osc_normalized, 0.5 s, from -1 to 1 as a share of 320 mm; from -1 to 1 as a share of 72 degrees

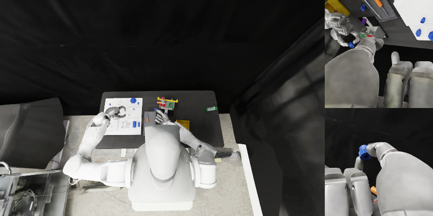R 464 49 188, 50 64 59, -27 -53 81, 17, tips -38 -83 195, -37 -108 196, -19 -77 100, 0 -79 94, 19 -84 81. L 436 318 198, 8 -56 -83, 99 13 1, 29, tips -43 80 196, -41 115 197, -17 76 101, 2 78 95, 22 81 85. Camera 48 -4 1268, 37 0 -93, -1 -100 -1

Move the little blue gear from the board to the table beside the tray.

[-0.103, 0.175, 0.045, -0.134, -0.135, 0.148, 1.00, 0.000, 0.000, 0.000, 0.000, 0.000, 0.000, 0.000, 0.000, 0.000, 0.000, 0.000, 0.000, 0.000, 0.000, 0.000, 0.001, 0.001, 0.001, 0.000, 0.000, 0.000, 0.34, 0.000, 0.000, 0.000, 0.000, 0.000, 0.000, 0.000, 0.000, 0.000, 0.000, 0.000, 0.000, 0.000, 0.000, 0.000]
